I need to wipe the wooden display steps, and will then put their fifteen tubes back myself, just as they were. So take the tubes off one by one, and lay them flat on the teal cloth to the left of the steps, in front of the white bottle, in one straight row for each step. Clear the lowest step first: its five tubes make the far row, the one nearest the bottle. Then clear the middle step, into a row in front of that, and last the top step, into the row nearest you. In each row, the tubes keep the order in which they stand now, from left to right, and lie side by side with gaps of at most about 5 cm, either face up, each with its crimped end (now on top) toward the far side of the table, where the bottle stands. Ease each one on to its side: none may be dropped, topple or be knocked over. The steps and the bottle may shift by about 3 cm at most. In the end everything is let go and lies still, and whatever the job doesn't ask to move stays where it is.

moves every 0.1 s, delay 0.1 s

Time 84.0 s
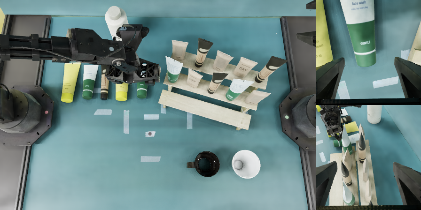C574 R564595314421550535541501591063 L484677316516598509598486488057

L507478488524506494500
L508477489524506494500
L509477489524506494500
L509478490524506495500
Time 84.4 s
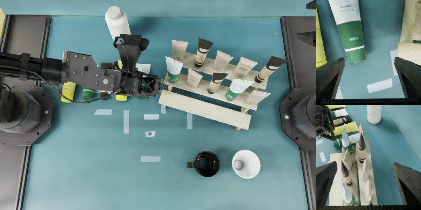C574 R564595314421550535541501591063 L486671312523591535597484480057

L510479490524506495500
L510479490524505495500
L512481490525505495500
L514481490525505495500
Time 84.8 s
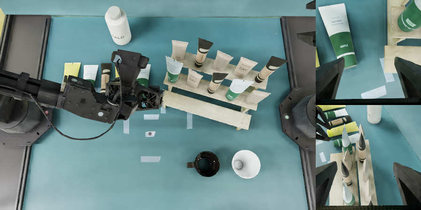C574 R564595314421550535541501591063 L489665308530576557595485471057

L516481490525505495500
L518480490525505495500
L520481492524505495500
L521481493524505494500
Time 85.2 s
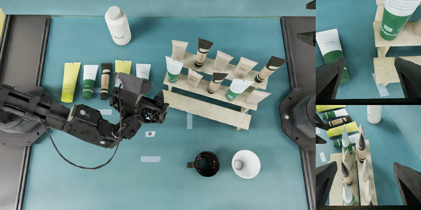C574 R564595314421550535541501591063 L494660305536556575592491463057

L521485498524505494500
L521488502524504494500
L515491502516503495500
L511493504516503495500
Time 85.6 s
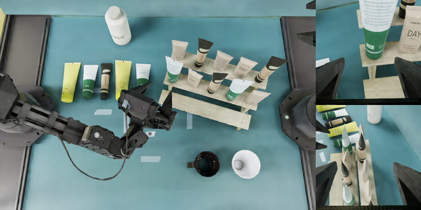C574 R564595314421550535541501591063 L500658306541532585590497457057

L510494505518504494500
L507496504515503496500
L504497505509502498500
L502497506504501499500
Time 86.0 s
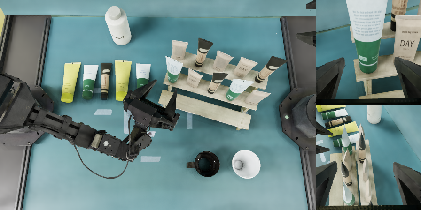C574 R564595314421550535541501591063 L504658307546515587588501453057

L502498508
L503499509
L503500508
L502500506
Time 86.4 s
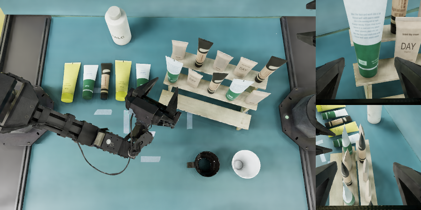C574 R564595314421550535541501591063 L505658309546514588588501453057

L501498504
L501496501
L500496501
L500495501
L500496501
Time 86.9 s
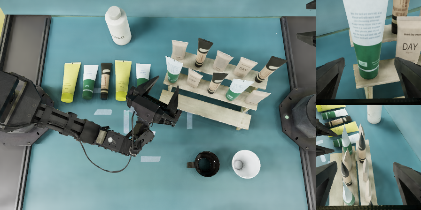C574 R564595314421550535541501591063 L505659310546514588588502453057

L499497501
L499497500
L500497500
L500498500
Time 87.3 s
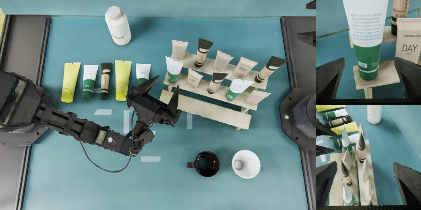C574 R564595314421550535541501591063 L505659310546513588588501453057

hold
hold
L500498500
L500498500
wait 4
L503504509
L505507515
L505509518
